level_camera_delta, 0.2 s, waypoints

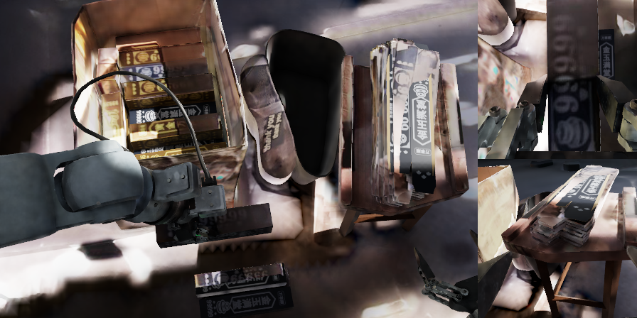R 340 833 215, -29 26 92, 95 2 30, 101. L -42 847 248, 41 91 10, 14 4 -99, 41. Camera 1215, 0 92 40, 100 0 0

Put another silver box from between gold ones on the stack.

L546655456498500500496
